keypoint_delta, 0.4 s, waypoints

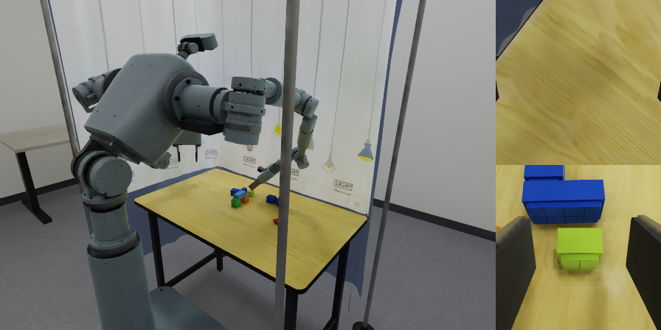R 34 618 1394, -62 70 35, 48 -1 88, 49. L -335 541 1578, -1 100 0, 100 1 4, 88. Camera 686, 0 34 94, 100 0 0

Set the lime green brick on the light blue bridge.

R496542503503500503499500495 L502500499496500499505500500
